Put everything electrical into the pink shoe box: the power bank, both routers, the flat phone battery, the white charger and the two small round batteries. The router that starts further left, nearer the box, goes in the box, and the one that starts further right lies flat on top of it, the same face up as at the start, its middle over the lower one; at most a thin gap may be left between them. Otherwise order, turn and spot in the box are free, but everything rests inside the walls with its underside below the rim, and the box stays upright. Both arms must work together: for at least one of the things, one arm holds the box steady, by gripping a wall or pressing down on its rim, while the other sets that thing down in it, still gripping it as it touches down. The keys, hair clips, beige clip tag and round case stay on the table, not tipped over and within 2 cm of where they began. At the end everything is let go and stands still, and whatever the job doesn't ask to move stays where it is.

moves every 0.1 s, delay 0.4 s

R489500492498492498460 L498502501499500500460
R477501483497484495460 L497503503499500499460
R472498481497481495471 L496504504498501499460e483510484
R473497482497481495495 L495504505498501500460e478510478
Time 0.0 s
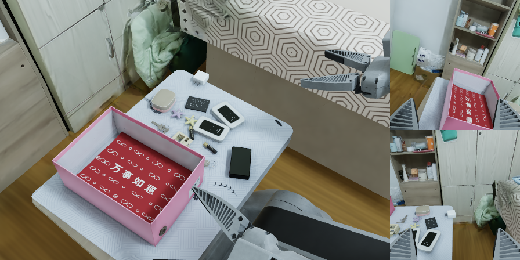C551 R572644417426538556561503579119e687602304 L492641315425535556548470583119e631602228

R475497484498481495500 L495505507497501500469
R476496485499481495500 L495506507497501499493
R478496487499481494500 L494506507498501499500e479515491
R479498488500481493500 L493505506497501500500e477514488
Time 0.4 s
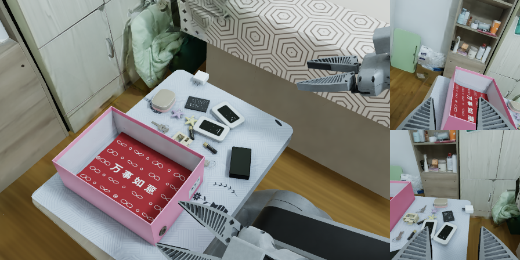C551 R564645411420546538544503590071e687614316 L490642316425537555547471583053e628605226

R480498490501481494500e483514587 L494507508496502500500
R482498491501481494500e485501585 L493507508497501500500
R484502493502482493500 L492507507497501500500
R484503493502482493500 L492508507496501500500
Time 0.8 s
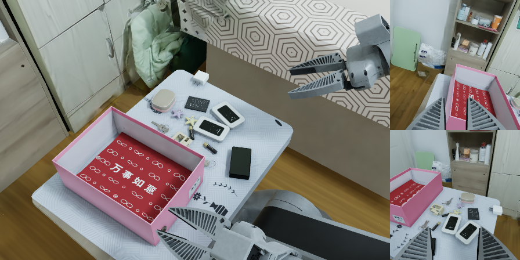C551 R555645404417554513518504598070e681630344 L488645318426540554548474584032e620610222

R485507491502481493500 L491508507496501500500e477518501
R487509495503481493500e492469562 L491508508496501500500e476517501
R488510495503481494500e493464558 L491508508496501500500
R489512499505482494500 L492507509497501500500
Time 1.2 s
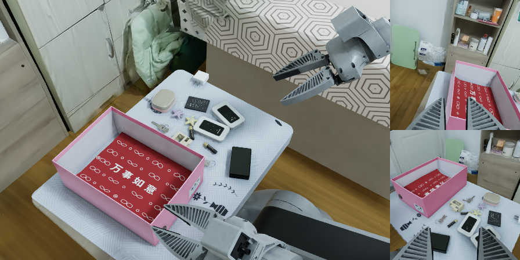C551 R548645399421561492492503600070e675631375 L485648321427543554549478584032e613617222

R490512498505481494500 L491507509496501500500
R489510500505481495500 L491508508496501500500
R488509504506482496500 L490507508496501501500
R487508506507482497500 L491508507496501501500
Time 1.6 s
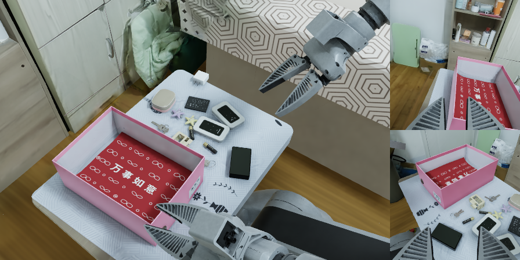C551 R543651394433569473465504594070e671621398 L482652324428546552550482585032e605623224

R486506507507482498500 L491508507496501501500
R484504507507482499500 L491508506496501501500
R484506504507482499500 L491508506496501501500
R483507501506482499500 L492507506496501501500e479507501
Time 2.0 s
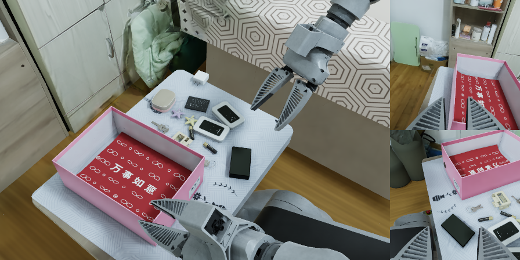C551 R540660389450576458441505580070e662611412 L479655327429549550551487585032e598629227

R484509499506482499500e463494511 L492507506496501501500e479506500
R485511499506481499500e464491510 L493507507496501501500
R484510504508481501500 L494506507497501501500
R485512500507483501500 L493505505497501501500
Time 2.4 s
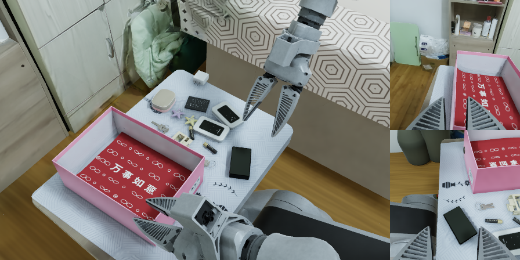C551 R538667388467582454422503562070e648609419 L476658329429551548552492585032e591632229

R491508497504489500500 L495504502
R492506499503492500500e483490505 L496503502
R494509500503491500500e485490505 L497503501499500501500
R490505502503492501500 L497502501
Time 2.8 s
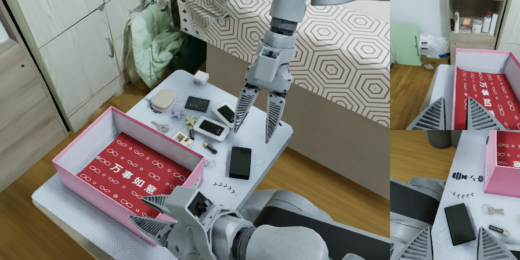C551 R534674387482587454408502540070e635608421 L473661332429552547553497585032e585634230

R492505501503494501500 L498501501499500501500
R496506499502495500500 L498501501e491500497
R498505499501495500500e492488506 L497500501e491500497
R498505500502496500500e493484508 L497500501499500501500
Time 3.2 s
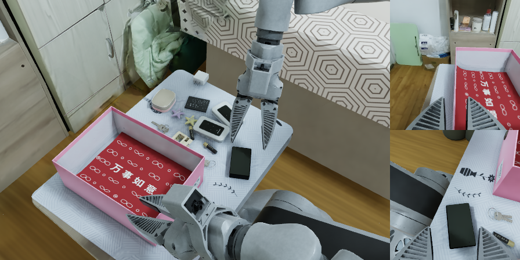C551 R532679385489589456404501527070e627606422 L472663333429553547554498584032e582635230

R492499505502497502500 L497501501498500501500
R494501502501497501500 L498502502
R497503500501497500500 L497502501
R499502500e497490505 L498502500
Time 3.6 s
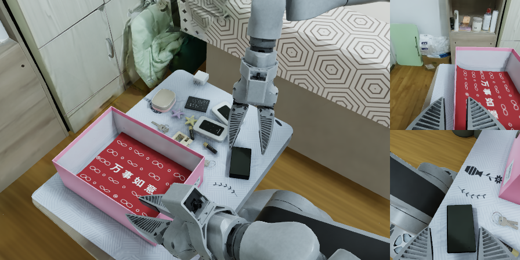C551 R532683384493590457402502520070e623604422 L471663333429553546554500584032e580635230

Re499490505
R495495504
R498497502
R499498501
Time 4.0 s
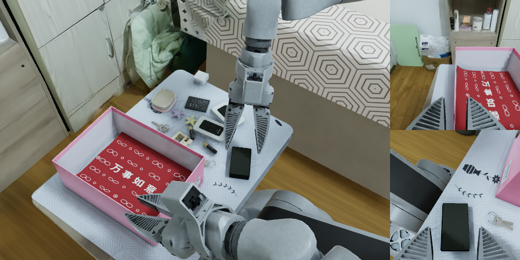C551 R530684384494591458401501516070e621602423 L471664334428553545554501584032e579635230

hold
hold
hold
R500506498495500501500 L495508503
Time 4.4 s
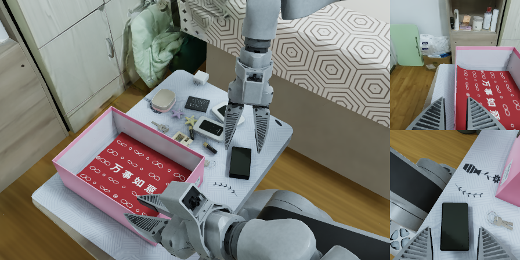C551 R530683384493591459401500516070e621600424 L471664334428553545554501584032e579635230

R499510497492501502500 L492515505
R500511498493501501500 L494513505
R500511495497500500500e498495502 L495509504
R499511493e497492503 L496507504
R494503498 L497506504
R496504497 L498505503
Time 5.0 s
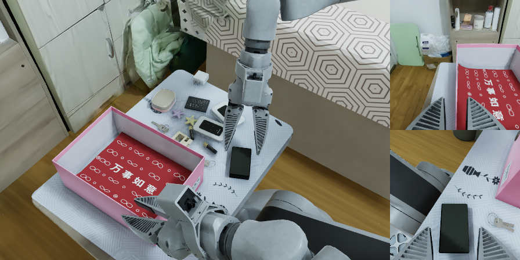C551 R530685384492588453401500516070e621601424 L468668335428553545554501584032e578636230

R499506496 L498504502
R499507496e497494502 L498503502
R500508496e497493503 L498503503
R494501499 L499503503
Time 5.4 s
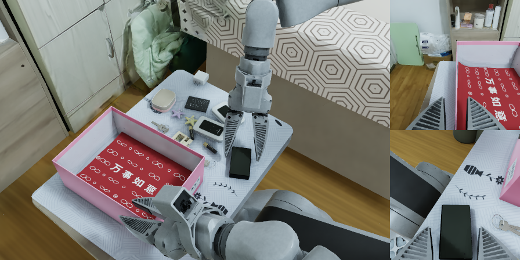C551 R530689382492587451401500516070e621600424 L467671336428553545554501584032e576636231

R497502498 L499503502
R499502498 L499502502
hold
hold
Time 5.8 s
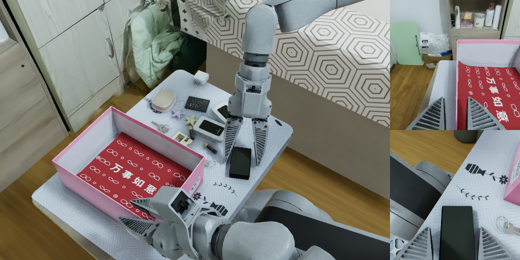C551 R530692381492587451401500516070e620599424 L466672336428553545554502584032e576636231

hold
hold
R500501500500500500460
R500501500500500500460
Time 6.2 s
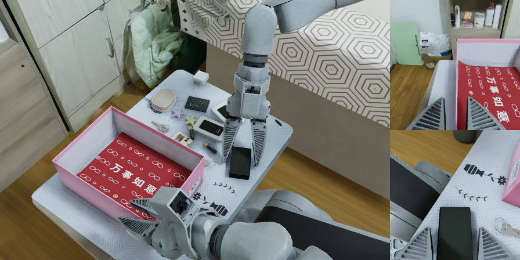C551 R529692380492587451401500516070e620599424 L465673337428553545554501584032e575636231

R501501500500500500460
R501501500500500500460
R501501500500500500460
R501492499
R501483499
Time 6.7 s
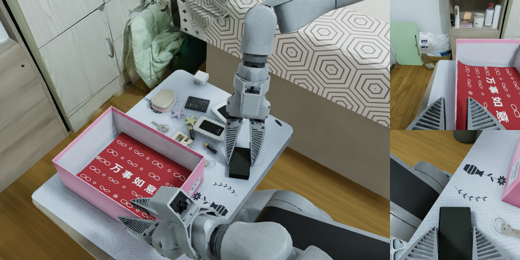C551 R529692380492587451401500516050e619599424 L466673337428553545554501584032e575636231

R499465501
R498452503
R497467503
R498488503e500490504
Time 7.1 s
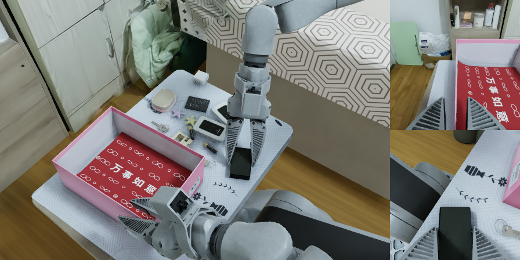C551 R530691380492587451401500516050e620598425 L466673337428553545554501584033e575636231

R500496502e500493502
R498495502
R498496501
R499498500
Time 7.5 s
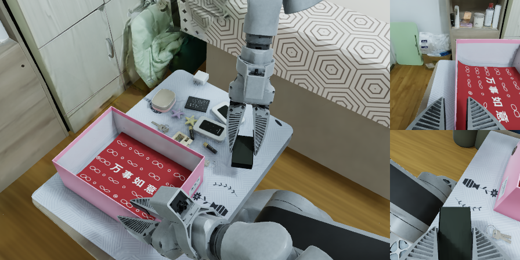C551 R530679380492587451401500516050e621593427 L466673337428553545554501584033e575636231

R499498500
R499498500
hold
hold
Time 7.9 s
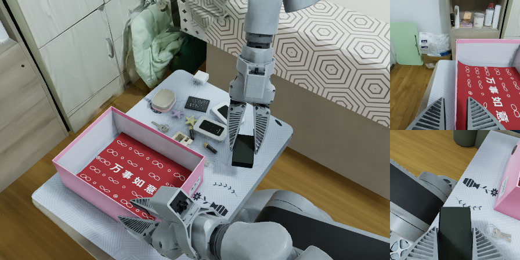C551 R529679380492587451401500516050e621592428 L466673337428553545554501584033e575636231

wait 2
Re498486504
Re495472508
R493494505e491464508
R494495504e489462507
R492493504e487458506
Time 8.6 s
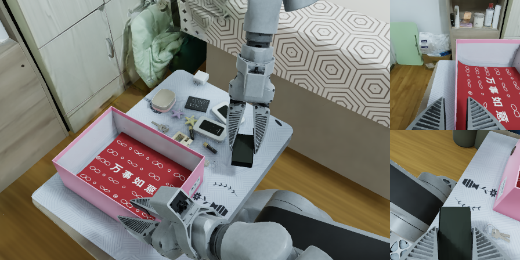C551 R530679380493587451401501516050e620591428 L466673337428553545554501584033e575636231

R489491505500501503490e485455504
R490492507501502502490e484452502
R495495509e482451500
R498497510e481449497
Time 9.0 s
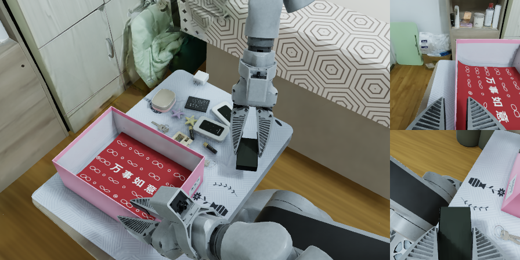C551 R532680379495587451401502515050e618581430 L466673337428553545554501584033e575636231

R498498510e478448495
R497498511
R496497512
R502502510500503500490
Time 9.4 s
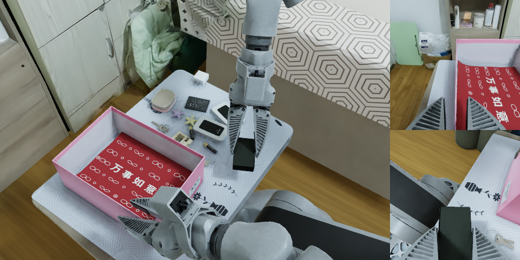C551 R530679377494586450401501515050e613570431 L466673337428553545554501584033e575636231

R503503507
R503503506
R504503505
R503502503
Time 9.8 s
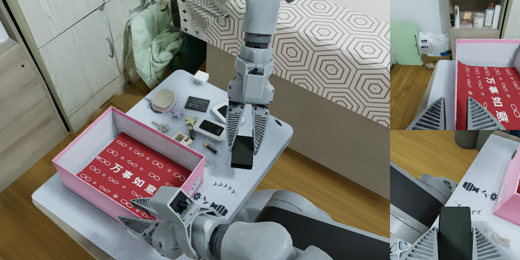C551 R529677379492587451401500515050e609561430 L466673337428553545554501584033e575636231

R502502501
R502502501
R501501501
hold
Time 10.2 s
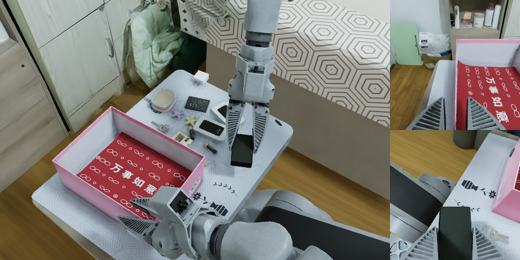C551 R529678380492587451401500516050e609559430 L466673337428553545554501584033e575636231

hold
hold
hold
R498486499 L500500500500501500467
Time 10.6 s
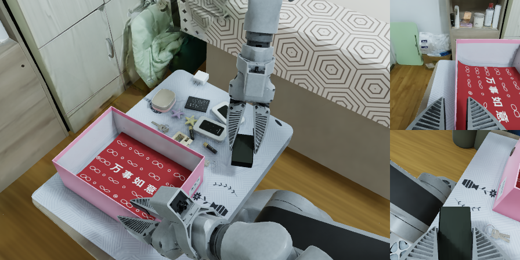C551 R529678380492587451401500516050e609559430 L466673337428553545554501584033e575636231

R495471498500501499490 L500500500500501500467
R495468499 L500500499500500500487
R487470497501503500490
R480472494501506500490
R478473493501506500490
R487483496501503500490
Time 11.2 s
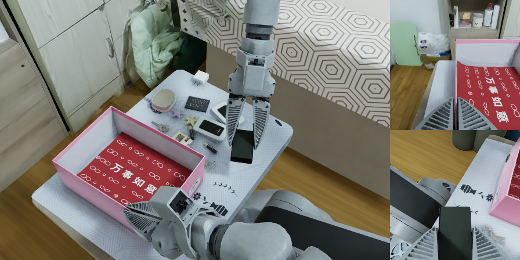C551 R528671379492586450401500517050e609555430 L466673337428553546555501584004e575636231

R483488494501504500490
R475487490500506499490
R468489490501507500490
R468494491501508500490
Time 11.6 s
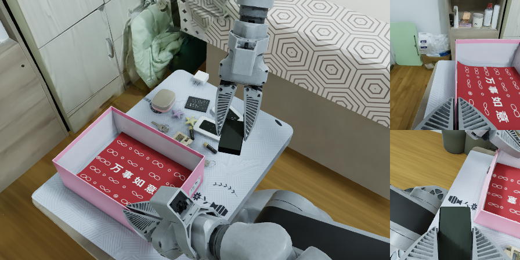C551 R520660377488587451403500524050e607549428 L466673337428553546554501584004e575636231

R468498489501508499490
R468500489500508499490
R469503489500508499490
R469505489501508499490
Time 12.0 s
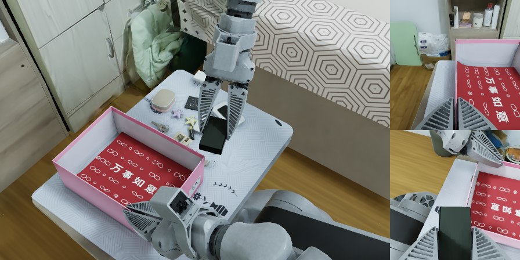C551 R509654373483586453405499532050e602547426 L466673337428553546554501584004e575636231

R468506488501507499490
R469506487500507499490
R469509487500507499490
R470511487500506499490
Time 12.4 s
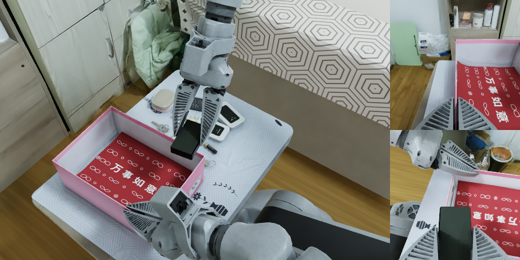C551 R495653369478586455410499543050e593549421 L466673337428553546554501584004e575636231

R470515487500505499490
R471518487500504499490
R475523487
R479527487
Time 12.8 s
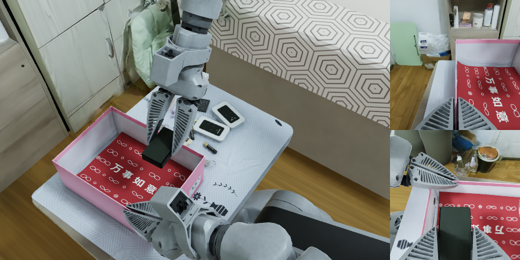C551 R481654365473586457415499552050e583553414 L466673337428553546554501584004e575636231

R485533489
R490537490
R498537493
R503533496
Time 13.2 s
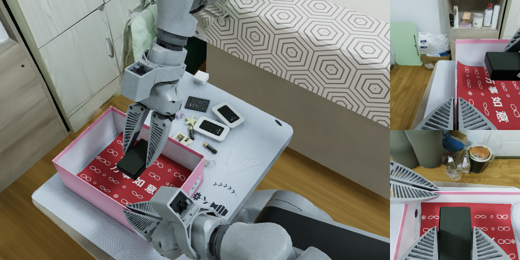C551 R469661361471587459418499557050e575563405 L466673337428553546554501584004e575636231

R504527497
R503517498
R504515498
R504515499
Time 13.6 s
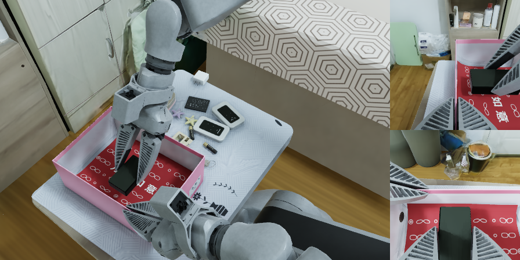C551 R464673359471586459418499557050e570575398 L466673337428553546554501584004e575636231

R504515499
R503513499
R504512499
R504511499
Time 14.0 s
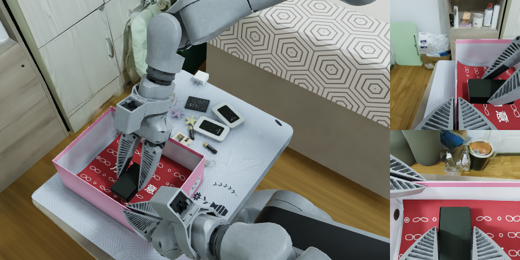C551 R464679358471586459418499557050e570580395 L466673337428553546554501584004e575636231

R503510500
R503509500
R504510499
R504508499
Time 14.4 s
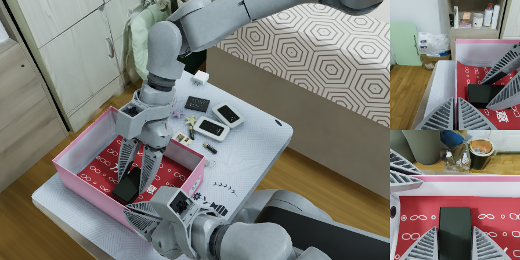C551 R464683358471586459418500557050e570583393 L466673337428553546554501584004e575636231

R504505499
R504504499
R504504500
R504504500
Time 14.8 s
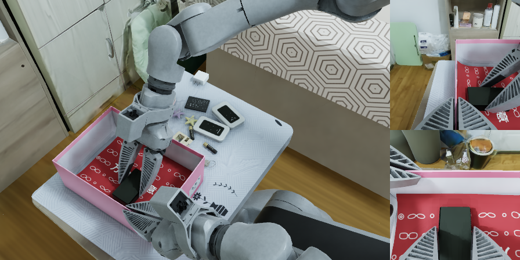C551 R464685358471586459418499557050e570586392 L466673337428553546554501584004e575636231

R503504500
R503503500
R503502500
R502502500
hold
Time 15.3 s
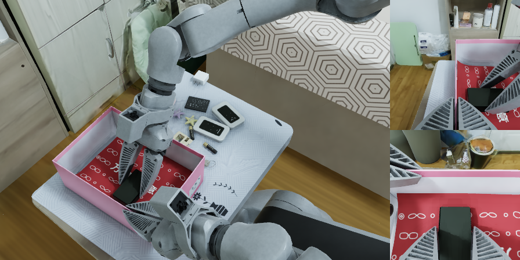C551 R464685358471586459417500556050e570586392 L466673337428553546554501584004e575636231

hold
hold
hold
R500500500500500500514
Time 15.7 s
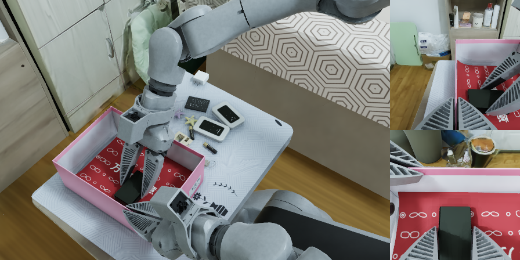C551 R465686358472586458417500556050e570586392 L466673337428553546554501584004e575636231

R500500500500500500510
R500500500500500500509
hold
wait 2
R500489500500503500500
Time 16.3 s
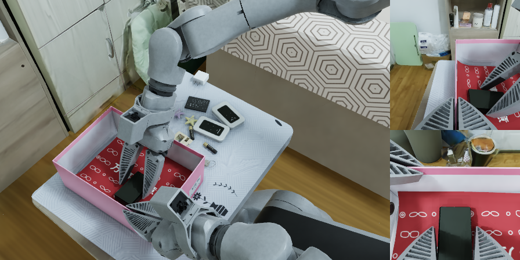C551 R465686358472587459417500556057e570586392 L466673337428553546554501584004e575636231

R500478500500507500500
R500459505500513500500
R503450510500517500500
R511452519501518500500
R517458525501519500500
R521468526501519500500
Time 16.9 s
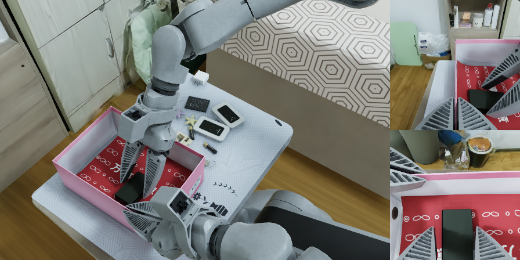C551 R466682357470587460421501562058e572579398 L466673337428553546554501584004e575636231

R522475526500518501500
R523482526500517501500
R524485527500518500500
R524488527500519500500
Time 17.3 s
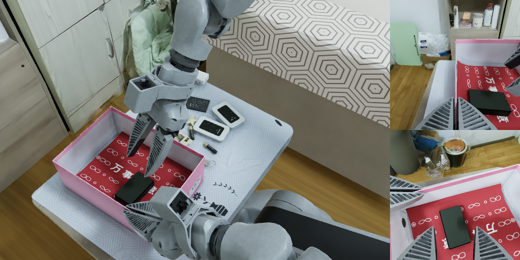C551 R471666364461587470440501580058e579563411 L466673337428553546554501584004e575636231

R524490527500519501500
R523493525500518501500
R523494525499518501500
R523500526499519501500
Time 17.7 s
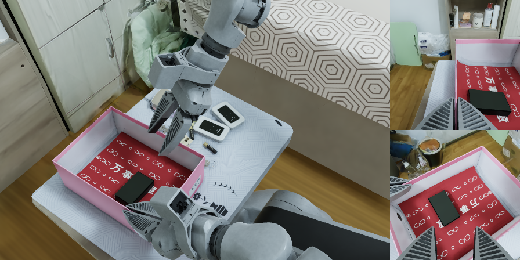C551 R481660375454587482463500593058e591558421 L466673337428553546554501584004e575636231

R522504526500519501500
R522510523500519501500
R522515521499518500500
R521520519498518500500
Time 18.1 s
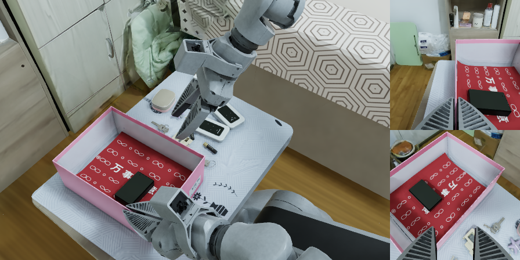C551 R492659386451587495489500599058e602558427 L466673337428553546554501584004e575636231

R520522519499518500500
R520525516499516500500
R518525514499514500500
R512516509499509500500e500500500
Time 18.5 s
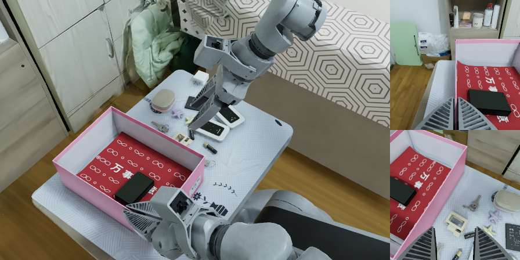C551 R501664396451587508515499599058e610561430 L466673337428553546554501584004e575636231

R509513507500507500500e497495499
R503508507500507502500
R505511507500507501500
R507512506500506500500e496499499
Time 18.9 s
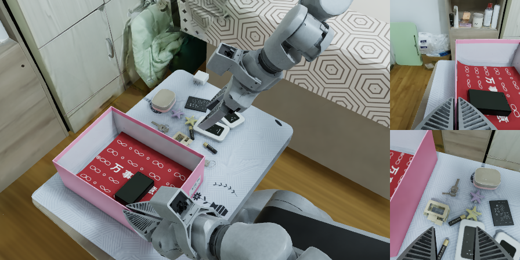C551 R509674403454587517535500594058e614568431 L466673337428553546554501584004e575636231

R504506504500504500500e494492499
R498500503
R499502503500503501500
R501504504500503500500
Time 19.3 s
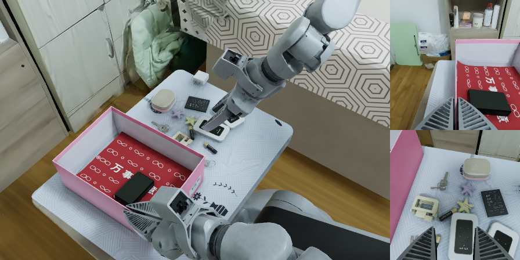C551 R512680406455587522543500590058e613568431 L466673337428553546554501584004e575636231

R502505503500503500500e493491498
R503505504e491489498
R496498503500502502500
R498500503
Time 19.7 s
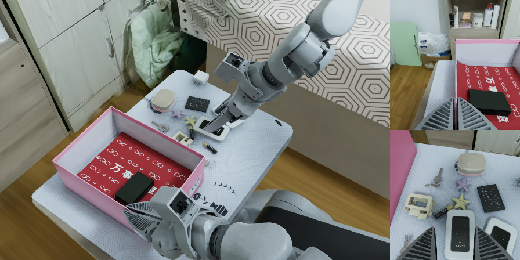C551 R513681407456587523546500589058e612567431 L466673337428553546554501584004e575636231

R501502502
Re493492498
Re493492498
R494494501
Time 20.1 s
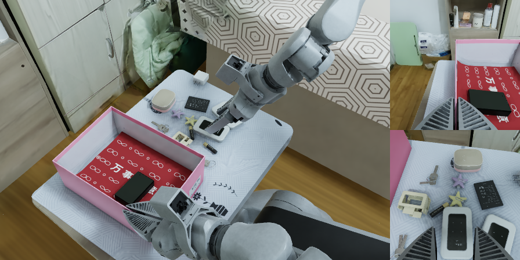C551 R514684408456587524549500587058e610565430 L466673337428553546554501584004e575636231

R497496501
R498497501
R498498501
R499498500
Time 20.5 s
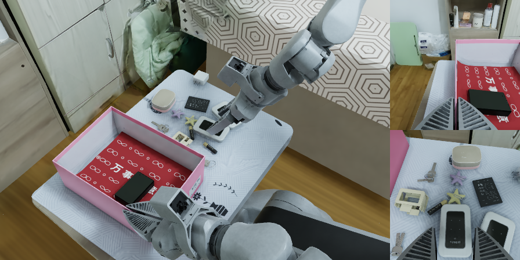C551 R515685408457587524549500587058e609564430 L466673337428553546554501584004e575636231

hold
hold
hold
hold
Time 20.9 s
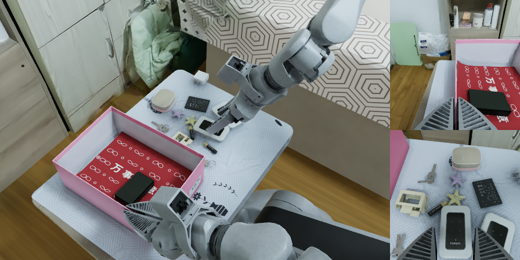C551 R515685408457587524549500587058e609563430 L466673337428553546554501584004e575636231

R499502500500501499514
R497504501500501499514
R497506503501500500507
R500507501e492495497
R499506501e491493497
